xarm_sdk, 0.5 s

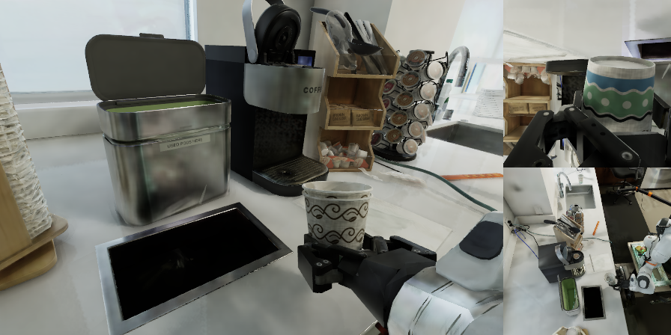R 442 220 83, 84 -41 -34, 43 90 -3, 72. Camera 277 486 319, 74 -53 -41, -57 -82 5
arm.set_servo_cartesian([442.1, 219.9, 83.2, -175.6, 70.0, 158.6])
arm.set_gripper_position(688)

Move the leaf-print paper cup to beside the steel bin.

arm.set_servo_cartesian([440.2, 231.7, 78.4, -178.4, 72.1, 157.8])
arm.set_gripper_position(684)
